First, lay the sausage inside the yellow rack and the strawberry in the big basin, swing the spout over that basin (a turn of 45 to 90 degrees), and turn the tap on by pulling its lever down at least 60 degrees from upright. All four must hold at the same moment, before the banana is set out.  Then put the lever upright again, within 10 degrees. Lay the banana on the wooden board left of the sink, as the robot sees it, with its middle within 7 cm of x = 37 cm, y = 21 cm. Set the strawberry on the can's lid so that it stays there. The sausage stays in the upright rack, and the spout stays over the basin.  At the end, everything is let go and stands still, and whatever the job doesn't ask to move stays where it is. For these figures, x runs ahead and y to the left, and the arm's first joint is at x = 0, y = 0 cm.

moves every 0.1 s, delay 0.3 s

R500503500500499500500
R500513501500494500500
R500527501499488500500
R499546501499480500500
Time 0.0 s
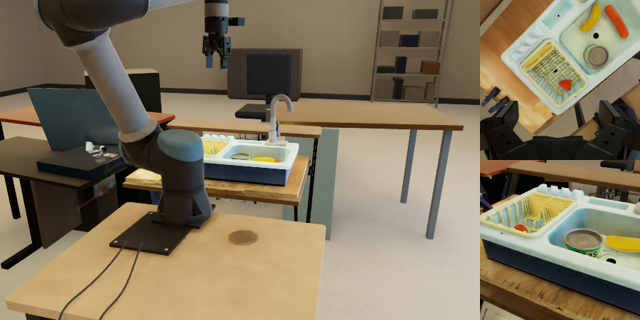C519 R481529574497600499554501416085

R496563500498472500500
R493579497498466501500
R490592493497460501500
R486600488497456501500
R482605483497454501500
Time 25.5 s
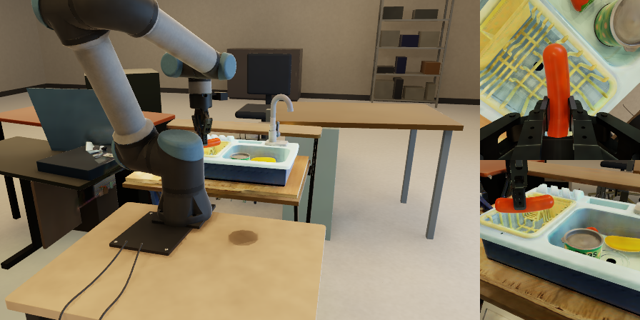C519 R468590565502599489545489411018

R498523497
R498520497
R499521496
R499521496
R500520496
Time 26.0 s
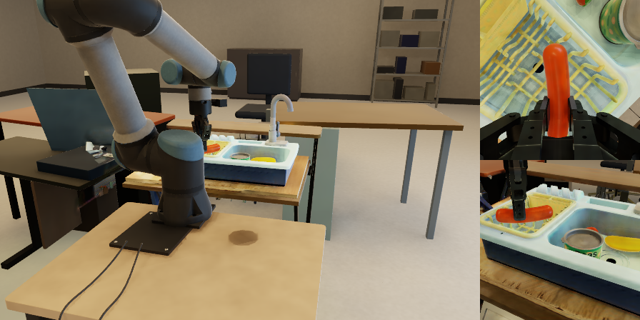C519 R467595565502599489544489411018

R500518496
R500515497
R500511497
R500508498
R500506498
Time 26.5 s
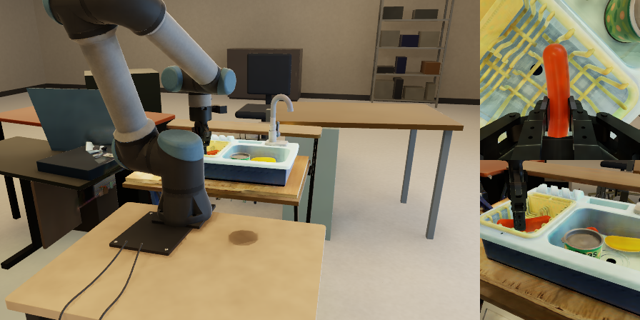C519 R467600564501599489543489410018

R500504498
R500504498499500500515
R500503498499500500515
R500502498500500500515
R500501499500500500515
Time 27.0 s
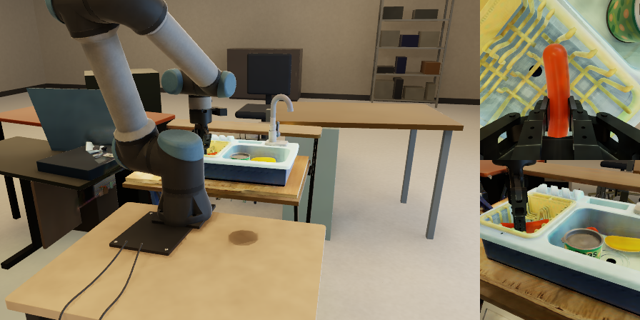C519 R467601564501599488543489410018

R500500499500500500514
hold
hold
hold
hold
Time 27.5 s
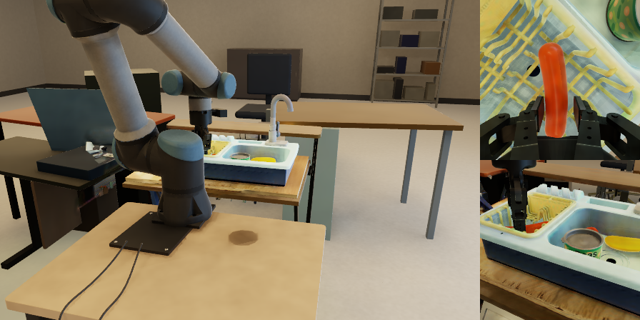C519 R467602564501599488543489411033

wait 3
R500494502
R500488502
R500483503
R500479503
R500478504500501500467
R500477504501502501467
R500483504501502501467
R499488503
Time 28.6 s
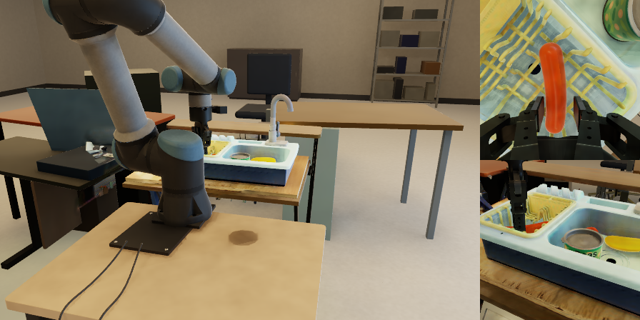C519 R467597564501599488543489410033

R500493502500501501475
R500496502500501501490
R500498502
hold
hold
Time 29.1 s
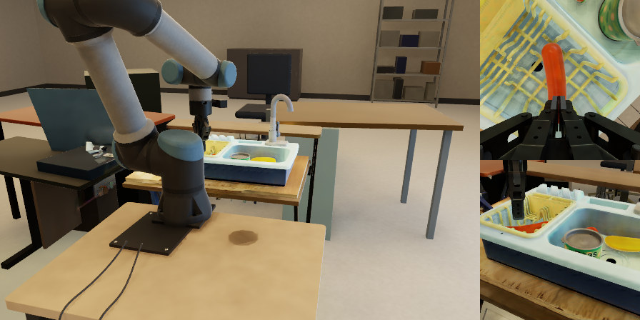C519 R467594564500599488542489410001

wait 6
R503497502
R510490508500503502499
R521478518499507504499
R536465529499512507499
R553451539499517510499
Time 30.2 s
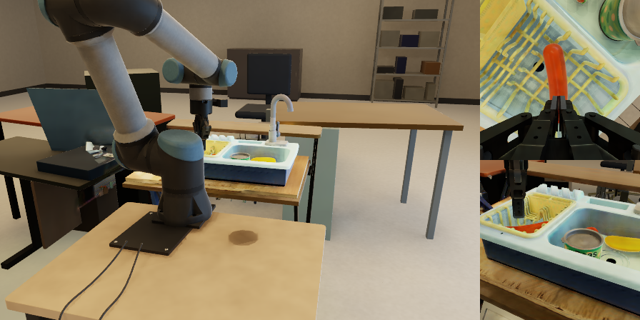C519 R468593566499599488541490409001

R570438545499521513499
R586428547500524515499
R600420544501527517499
R581437532501521514499
R588435526502523514499
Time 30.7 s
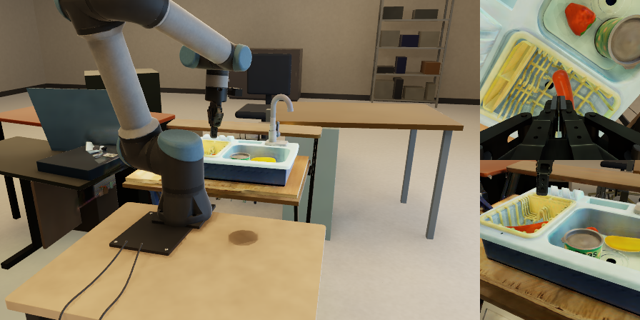C519 R485578577486598489525492403001

R594434519503524515499
R603430513503526515499
R583444507503521512499
R584445501503521512499
R581448495504520511499
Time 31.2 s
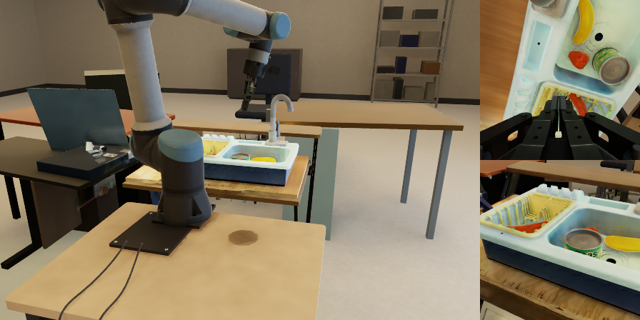C519 R510559585470595495503496400001

R578450491504520511499
R570456489504518510499
R554466490504514507499
R536478492503509505499
R521487495502505503499
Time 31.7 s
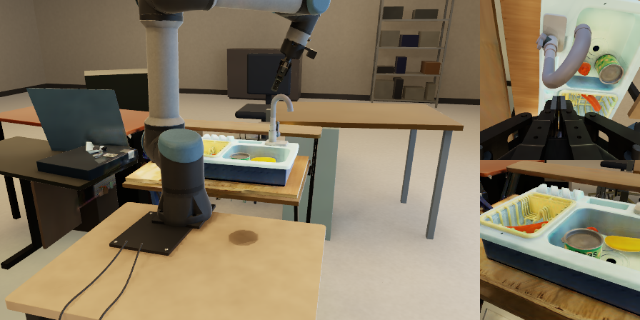C519 R535543585459591507481499402001

R511493497501503502499
R505497499
R502498500
hold
hold
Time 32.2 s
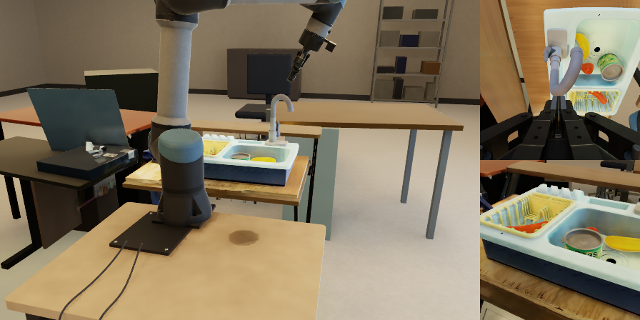C519 R544537583456589512473500404001

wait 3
R501506500
R503512500
R504514500
R505518500
R505521500
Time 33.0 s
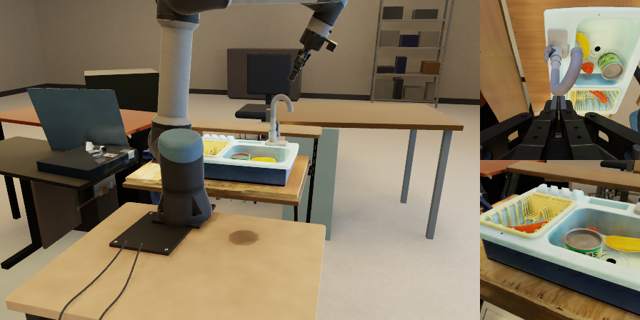C519 R544538583456589512473500404001

R505520499
R505521499
R506522499
R505520499
R505521499
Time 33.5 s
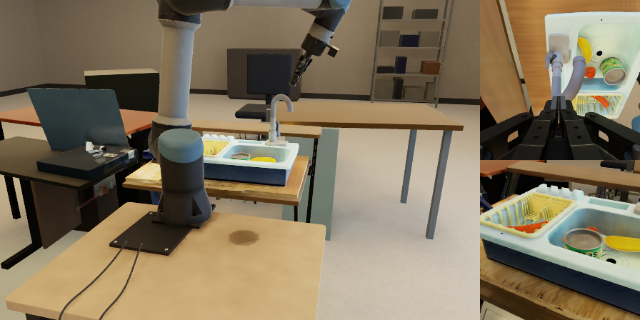C519 R546542583456589513473500404001

R506522499
R505520499
R505521499
R505522499
R505520499
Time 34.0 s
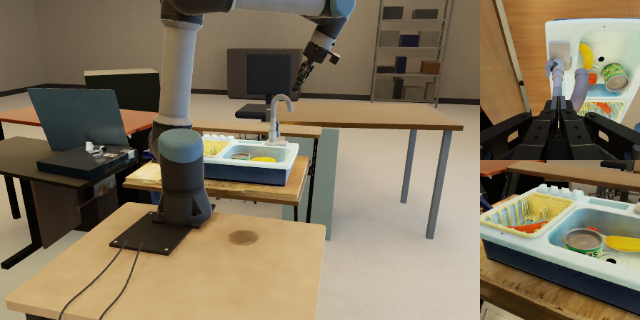C519 R548548583456589513473500404001

R504521497
R503522494
R501518494
R498514489
R494509485
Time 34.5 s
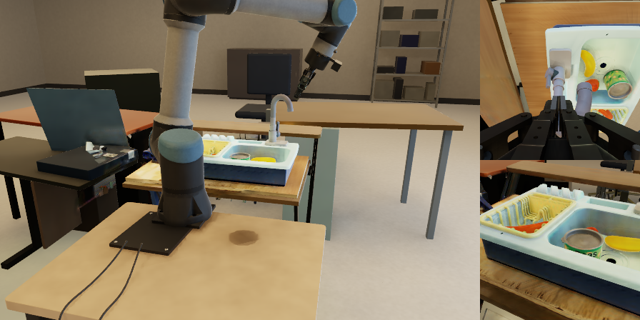C519 R549554583456589513473500404001

R493506485
R490503483
R488501482
R488500484
R486500484
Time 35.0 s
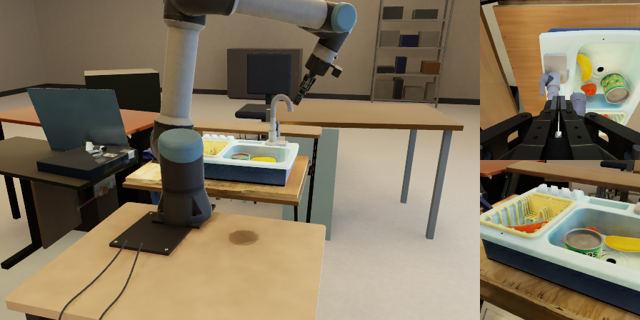C519 R548557580456589512473500404001

R484500485
R485500487
R483500487
R481500487
R483500489
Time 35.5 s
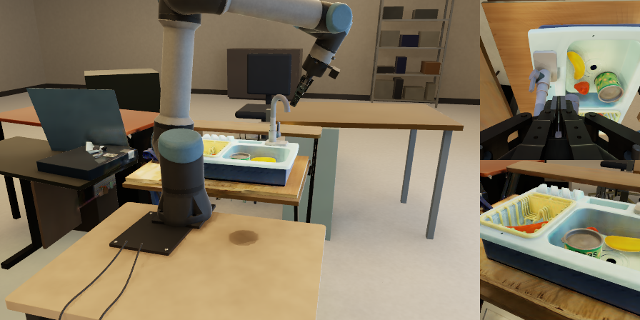C519 R544557575456589512473500404001

R481500490
R479500491
R481500493
R480500494
R480500496
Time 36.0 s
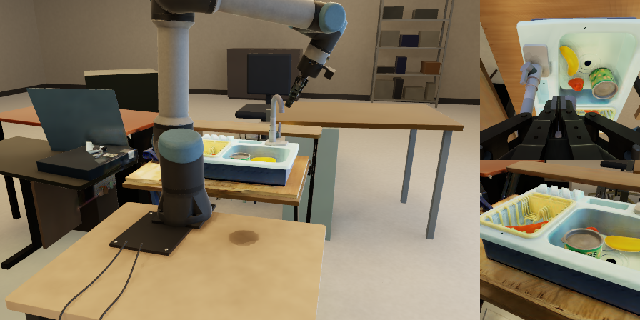C519 R539557572456589512473500404001

R480500497
R484500498
R484500499
R485500500
R484500501
